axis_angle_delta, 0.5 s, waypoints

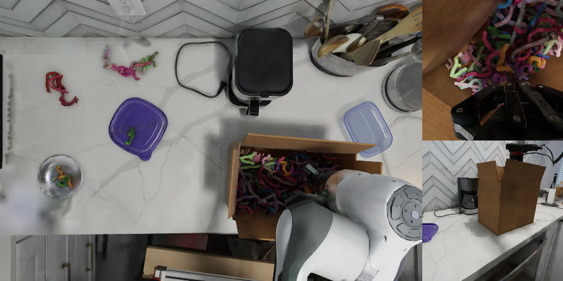R 504 -121 242, -1 1 -100, 65 76 0, 4. Camera 542 154 967, 3 -2 -100, 15 -99 3

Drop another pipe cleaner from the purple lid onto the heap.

position: -0.6 -0.2 -0.2; rotation: -0.16 -0.69 -0.71 0.5; gripper: 0.0
